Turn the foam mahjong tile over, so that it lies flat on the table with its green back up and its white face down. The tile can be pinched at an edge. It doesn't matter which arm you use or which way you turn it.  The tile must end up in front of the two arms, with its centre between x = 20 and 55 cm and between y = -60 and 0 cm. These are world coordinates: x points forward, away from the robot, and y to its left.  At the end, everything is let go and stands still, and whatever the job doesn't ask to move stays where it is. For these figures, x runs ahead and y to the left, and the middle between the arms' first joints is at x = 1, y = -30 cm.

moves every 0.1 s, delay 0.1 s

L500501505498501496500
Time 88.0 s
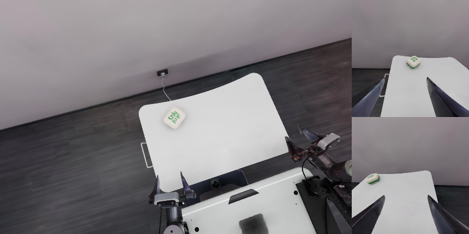C579 R613666268453531583588516544088 L489664229488525596598485516088

L501503510496501492500
L501499517497502487500
L501496522497502484500
L501496525497503483500
L500496527497503483500
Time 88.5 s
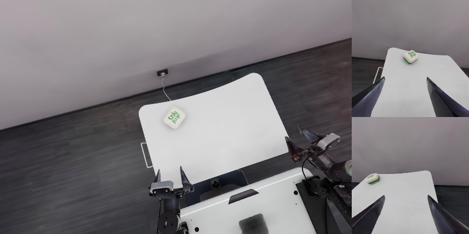C579 R613666268453531583588516544088 L490669235496539592594469517088

L499499528497502483500
L499501529497502482500
L498504529496502482500
L498504530496502482500
L498508530495502482500
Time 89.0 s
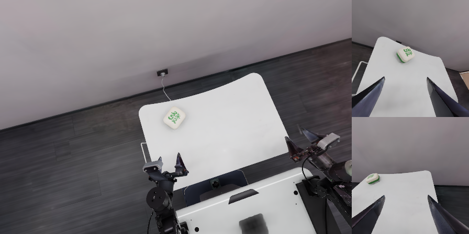C579 R613666268453531583588516544088 L489673249513549586579443521088

L497510529494501482500
L497513529494501482500
L497514529494501482500
L497517528494501482500
L497518527494501482500
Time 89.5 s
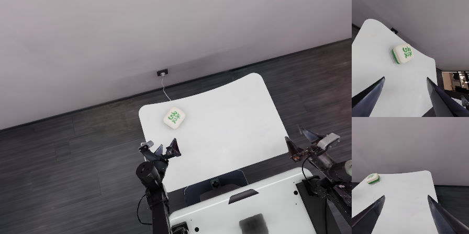C579 R613666268453531583588516544088 L487682262529554579560425529088

L497521525494501481500
L497520523494501482500
L499512514496501488500
L500509511497501490500
L500511510496501490500
